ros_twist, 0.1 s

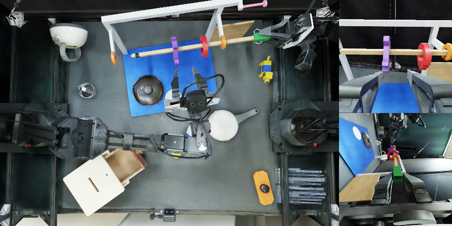R 268 -267 227, -13 99 1, 3 -1 100, 20. L 162 -51 216, 97 15 -17, 15 -99 1, 40. Camera 3 -10 870, 6 1 -100, 0 -100 -1

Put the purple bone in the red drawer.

right_twist: {linear: {x: 0.005, y: -0.024, z: 0.000}, angular: {x: 0.00, y: 0.00, z: 0.00}}
right_gripper: {position: 0.007}
left_twist: {linear: {x: 0.000, y: 0.000, z: 0.000}, angular: {x: 0.00, y: 0.00, z: 0.00}}
left_gripper: {position: 0.040}
